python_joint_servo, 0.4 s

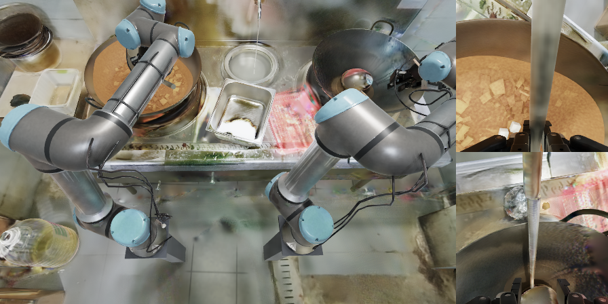R joints 34 -78 82 -99 -74 -44, 510 -687 319, 27 10 -96, 16 98 15, 42. L joints 68 -77 78 -83 -73 -50, 590 307 321, -1 33 -94, -46 84 30, 15. Camera -169 -5 1086, 46 -1 -89, -2 -100 1
right.servo_j([0.602, -1.360, 1.434, -1.722, -1.290, -0.770])
right.gripper.move(0.042)
left.servo_j([1.194, -1.348, 1.369, -1.454, -1.269, -0.874])
left.gripper.move(0.015)

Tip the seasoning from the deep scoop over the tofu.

left.servo_j([1.256, -1.287, 1.350, -1.349, -1.107, -0.728])
left.gripper.move(0.000)
